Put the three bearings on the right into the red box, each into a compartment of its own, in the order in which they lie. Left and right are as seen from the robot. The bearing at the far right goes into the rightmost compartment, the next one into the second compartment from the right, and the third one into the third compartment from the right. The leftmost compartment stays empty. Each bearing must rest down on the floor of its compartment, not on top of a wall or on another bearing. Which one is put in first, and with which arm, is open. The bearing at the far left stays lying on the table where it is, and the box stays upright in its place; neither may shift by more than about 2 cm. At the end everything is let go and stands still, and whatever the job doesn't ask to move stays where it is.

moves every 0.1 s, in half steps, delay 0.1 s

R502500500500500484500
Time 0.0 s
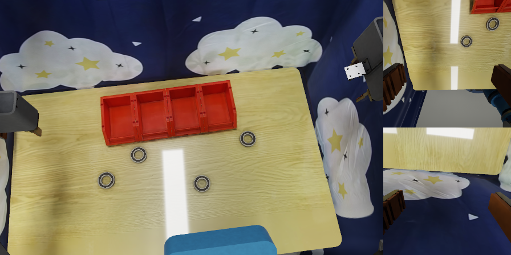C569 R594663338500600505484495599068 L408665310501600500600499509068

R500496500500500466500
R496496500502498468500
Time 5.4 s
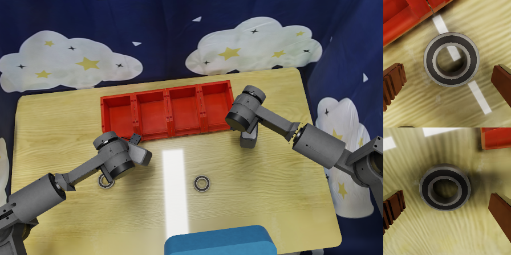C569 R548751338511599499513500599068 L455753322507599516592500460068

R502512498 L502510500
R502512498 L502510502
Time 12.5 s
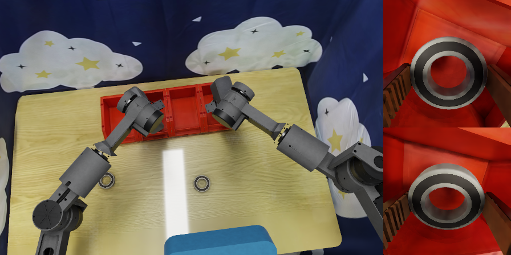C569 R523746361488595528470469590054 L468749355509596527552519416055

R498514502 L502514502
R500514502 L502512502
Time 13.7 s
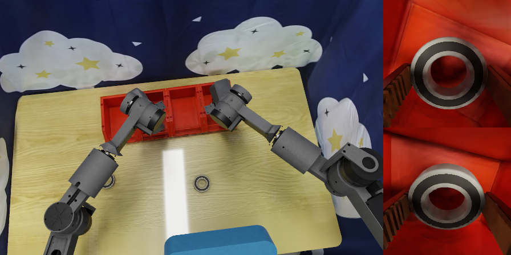C569 R523753363488595528470469590054 L468754357509596527551519416055

R500504502 L500504502
R500504502 L500504502
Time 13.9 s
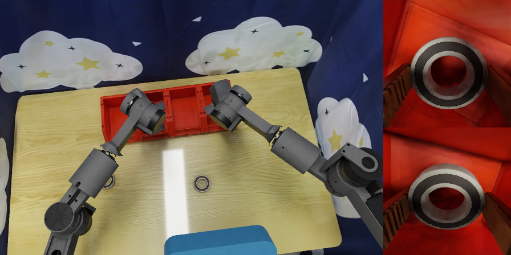C569 R523753363488595528469469590054 L468755357509596527551519416055

R500504500 L502504500
R500504500 L500504500
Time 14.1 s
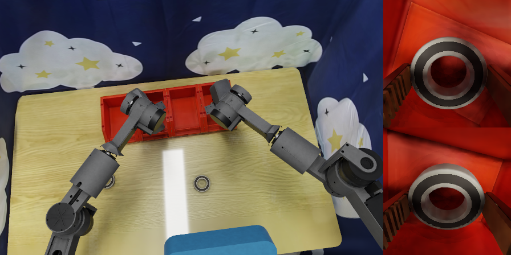C569 R523754363488595528469469590054 L468755357509596527552519416055

R498504500 L500504500
R498504502 L500504502
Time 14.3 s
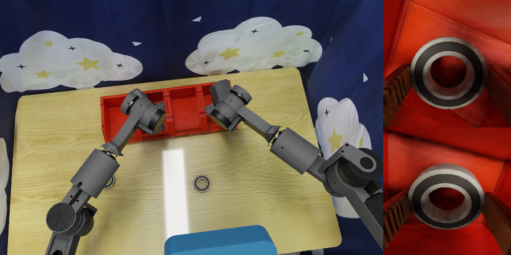C569 R523754363488595528470469590054 L468755357509596527552519416055

R498506502 L500504502
R500506500 L502504500
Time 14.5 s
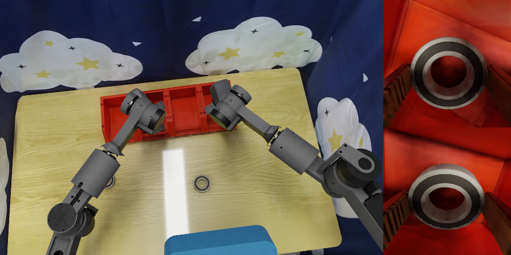C569 R523755363488595528469469590054 L468756357508596527551519416055

hold
hold
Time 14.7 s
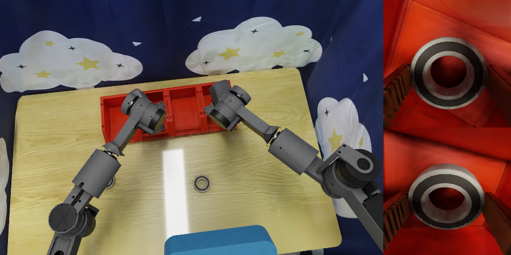C569 R523755363488595528469469590054 L468756357508596527552519416055

hold
hold
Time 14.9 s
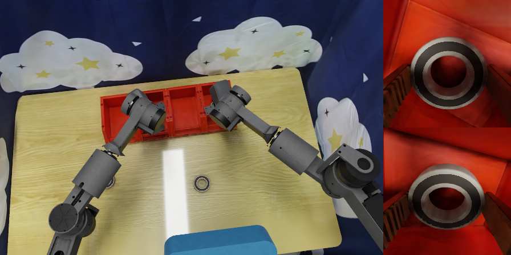C569 R523755363488595528469469590054 L468756357508596527552519416055

hold
R500500500500498500515 L500502500502498500514
R500500500500498500515 L500500500502498500514
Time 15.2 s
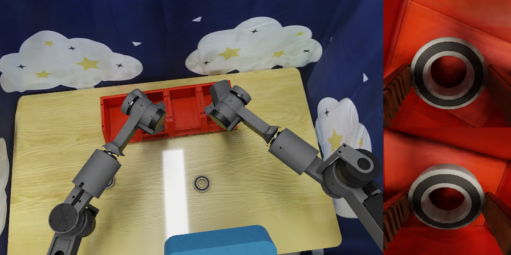C569 R523755363488595528469469590058 L469756357509596527552519416058

R500500500500500500506 L498500502500500500506
hold
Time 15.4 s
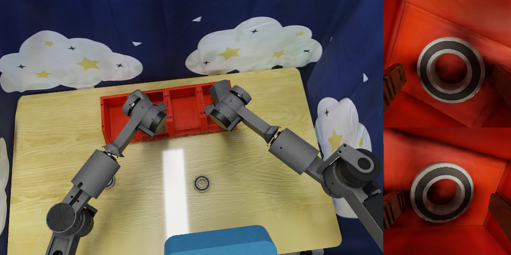C569 R523755363488595528469469590068 L468756357508596528552519417068

hold
hold
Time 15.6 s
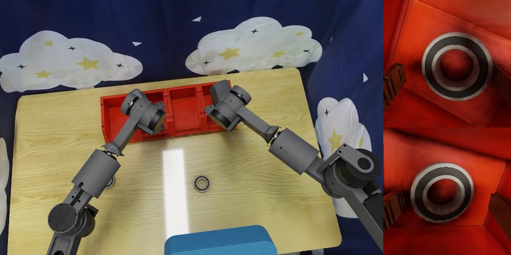C569 R523755363488595528469469590068 L468756357508596528552519417068

R500488496 L498494498
R499478492 L498490496
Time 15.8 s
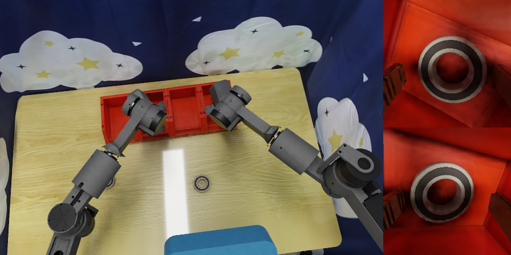C569 R523755363488595528469470590068 L469756357509596528552519417068

R503476490 L498488496
R503478494 L498490496
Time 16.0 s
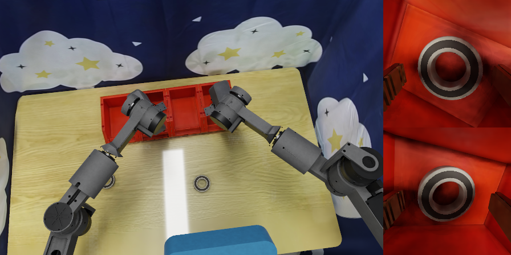C569 R523753362488595528469470590068 L469755356509596528552519417068

R507456489500500498500 L500466484
R508432479496500496500 L501440472
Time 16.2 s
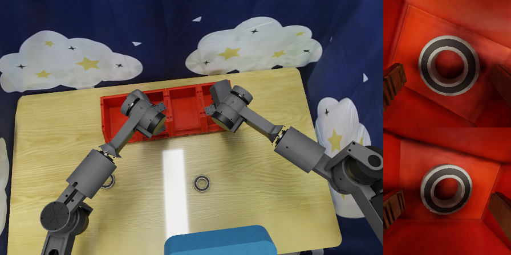C569 R523750361488595528468470590068 L469753355509596527552519417068

R516426482495500493500 L500432468
R518428484495502493500 L506432464498502498500
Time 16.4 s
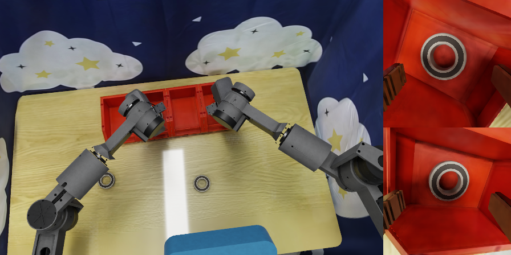C569 R525743359490596526468472591068 L469746352508596528552519417068

R521436488495502493500 L512438463
R525444493495500495500 L515444461498504498500
